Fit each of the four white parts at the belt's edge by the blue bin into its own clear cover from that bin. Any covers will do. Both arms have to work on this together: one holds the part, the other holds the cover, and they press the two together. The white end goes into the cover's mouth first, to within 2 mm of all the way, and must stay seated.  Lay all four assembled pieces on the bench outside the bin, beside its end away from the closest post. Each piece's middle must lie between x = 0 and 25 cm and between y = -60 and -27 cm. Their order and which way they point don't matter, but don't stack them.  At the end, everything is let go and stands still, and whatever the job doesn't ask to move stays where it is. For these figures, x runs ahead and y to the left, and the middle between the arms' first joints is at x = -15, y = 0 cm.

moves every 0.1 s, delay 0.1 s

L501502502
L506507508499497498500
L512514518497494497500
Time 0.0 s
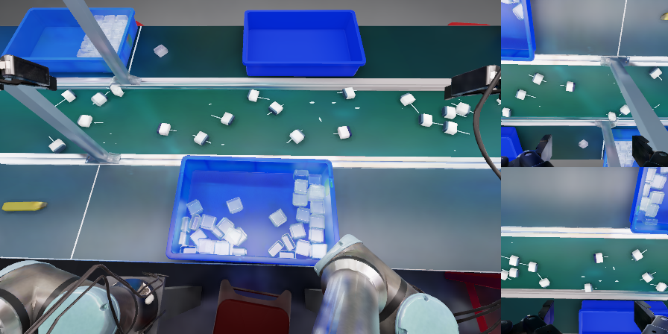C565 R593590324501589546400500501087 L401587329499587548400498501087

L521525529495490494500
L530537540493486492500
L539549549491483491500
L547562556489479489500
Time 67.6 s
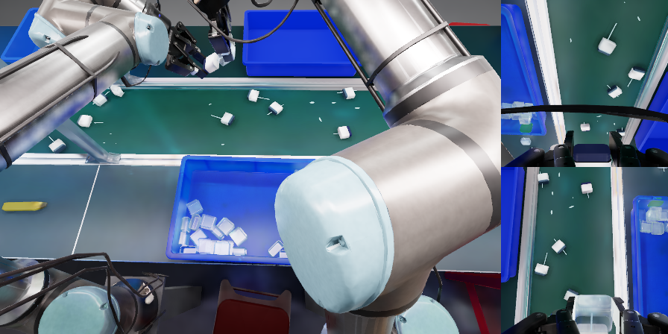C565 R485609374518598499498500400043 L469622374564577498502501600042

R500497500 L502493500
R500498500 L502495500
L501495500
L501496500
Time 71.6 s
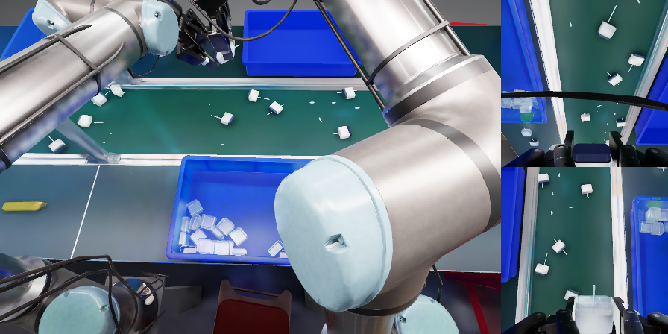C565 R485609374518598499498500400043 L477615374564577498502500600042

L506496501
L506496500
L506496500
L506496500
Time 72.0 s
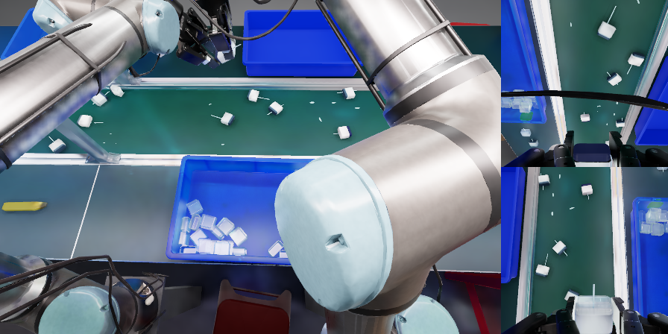C565 R485608374518598500498500400043 L477614374563577498502501600042

R498501500 L505496500
R498501499 L505497500
R498501499 L504497500
R497502499 L504497500
R497502499 L504497500
R497502499 L504497500
R497502499 L504497500
R497502499 L502499500
R497502499 L500500500
R497502499 L498501500
R497502499 L497501500
R497502499 L496502500
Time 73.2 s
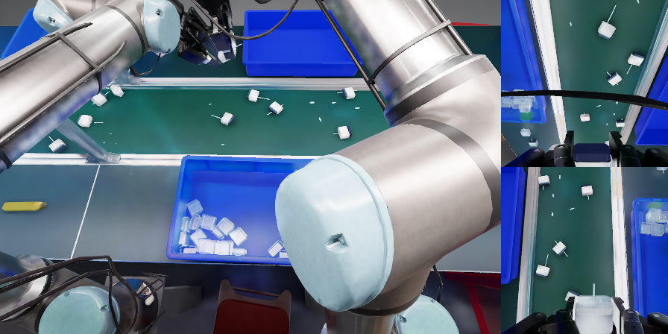C565 R486608374518598500497500400043 L478614374563577498502501600042

R498502499 L495503500
R498502499 L495504500
R499502499 L495503500
L496503500
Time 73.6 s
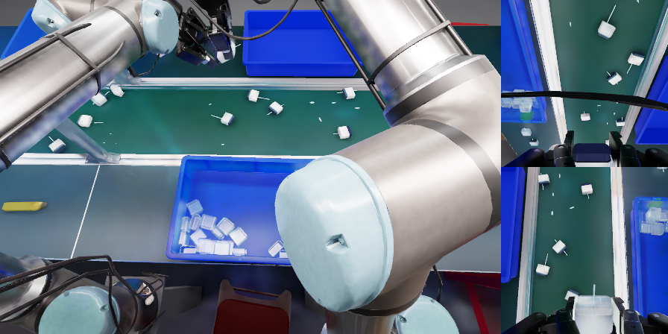C565 R485608374518598500498500400043 L477614374564577498502500600042

L498501500
L501500500
L503498500
L504497500
L505497500
L505496500
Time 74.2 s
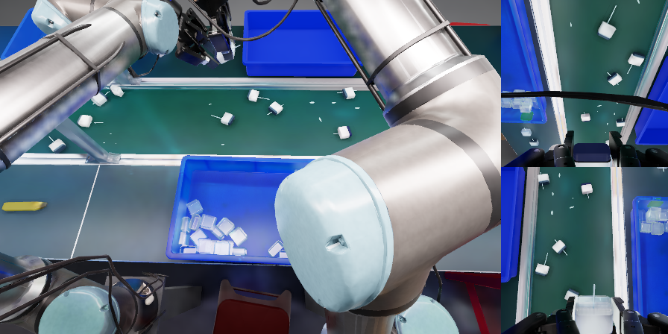C565 R485609374518598500498500400043 L477615374564577498502501600042

L505496500
L506495500
L506495500
L505495500
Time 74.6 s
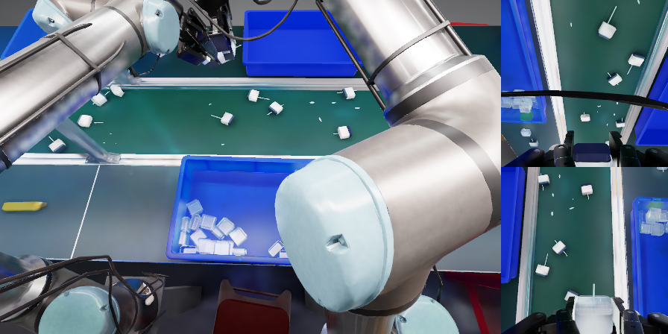C565 R485608374518598500498500400043 L477614374563577498502501600042

R498500500 L505496500
R498501500 L504496500
R498501500 L504496500
R497501500 L504496500
R497501500 L504497500
R497501499 L504497500
R497501499 L504497500501500499533
R497501499 L504497500501500499533
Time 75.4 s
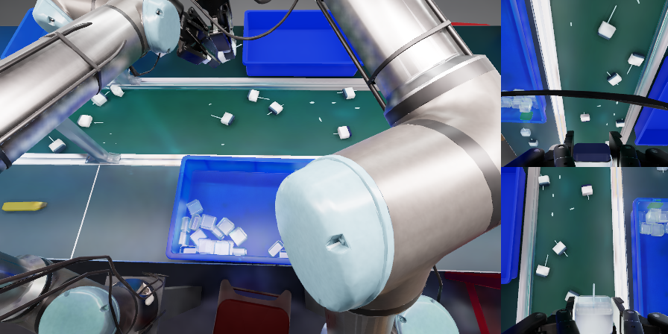C565 R486608374518598500498500400043 L478614374563577498502501600042

R497501499 L504497500501500499533
R497501499 L504497500501501499533
R498501499 L502498500500501499530
L500501500500500500515
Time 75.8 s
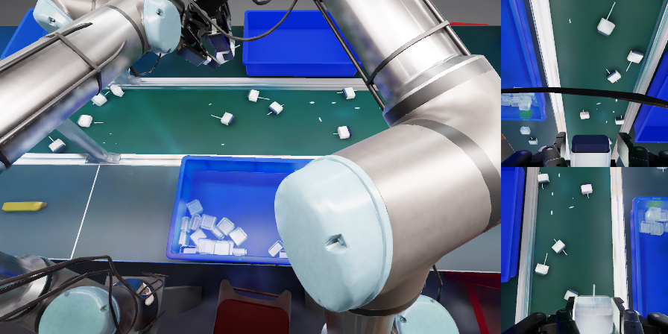C565 R485609374518598499498500400043 L479613374564577499502500600067

hold
hold
hold
L499502500
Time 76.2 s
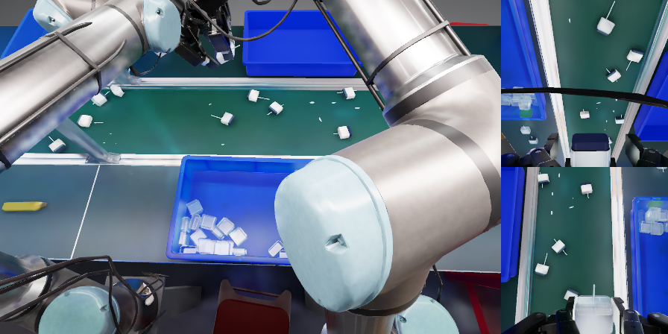C565 R485609374518598499498500400043 L479613374564577499502500600075

hold
hold
R504502503
R516507508499500501490
R534516517497500502490
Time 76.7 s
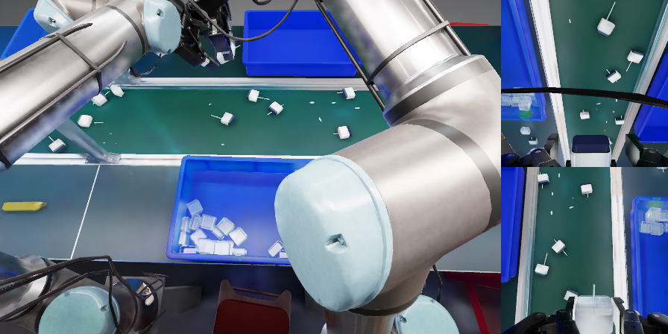C565 R485609374518598499498500400043 L479613374564577499502500600075

R558526526495500503490
R584537533492500504490
R610548536491500506490
R591540528492500505490
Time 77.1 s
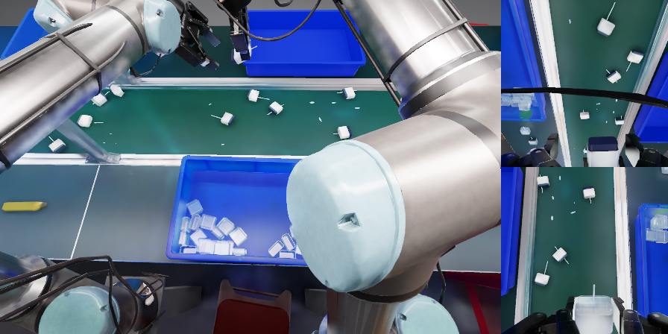C565 R498615379516599495498496400043 L479613374564577499502500600075

R609548525492500507490
R626555519491500509490
R604545513493500507490
R625554506493500510490
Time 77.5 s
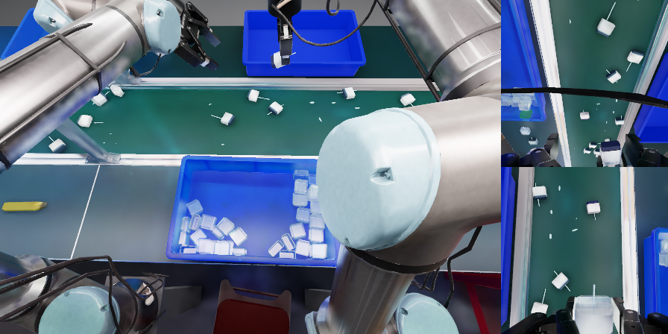C565 R524627386510599488498488401043 L479613374564577499502500600075

R593540501495500507490
R615551492495501510490
R634560479495501513490
R611550480496501511490
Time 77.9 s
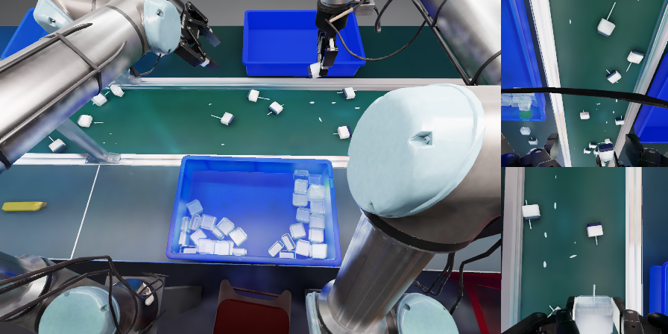C565 R551638387503598483499483402043 L479613374564577499502500600075

R626559466497501514490
R592543471498501511490
R606552456499501513490
R615559440501502516490
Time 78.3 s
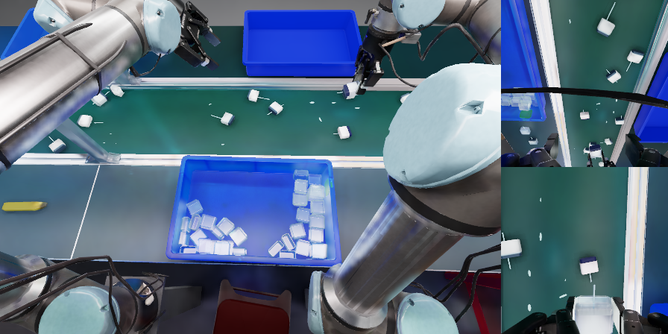C565 R580652380493598479500479402043 L479613374564577499502500600075

R593548448501501513490
R598553433503502515490
R594555421505502515490
R573544435505502512490
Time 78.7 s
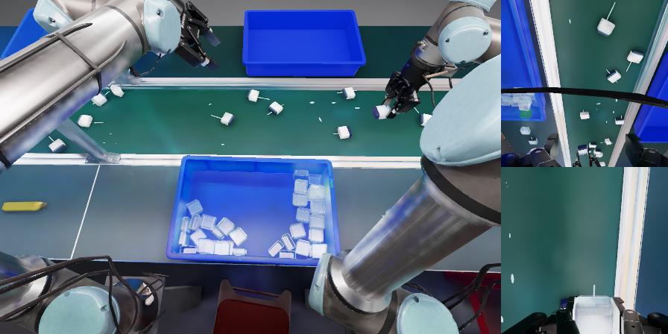C565 R605665367481596480501480402043 L479613374564577499502500600075

R570546424507502513490
R563546419509503513490
R558548412510503513490
R550546411512504513490
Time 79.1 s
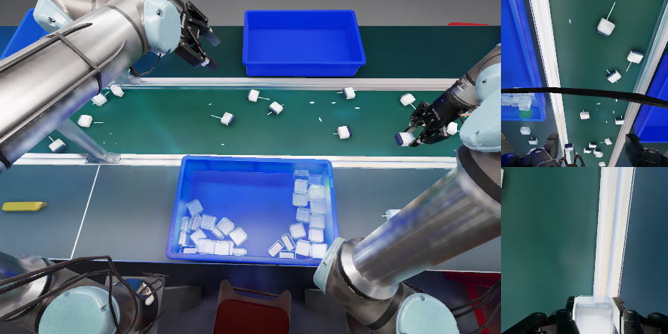C565 R623676349470594485501485401043 L479613374564577499502500600075

R539542416512504511490
R528535427511503509490
R519527441510503507490
R512519458507502505490
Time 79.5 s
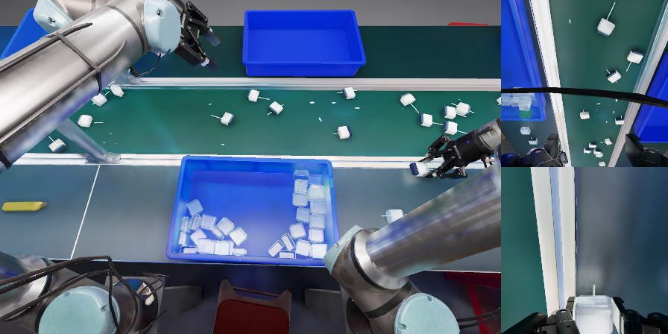C565 R633687328461592495499495400043 L479613374564577499502500600075

R507512473505501503490
R504506485503501502490
R502503493
R501501497
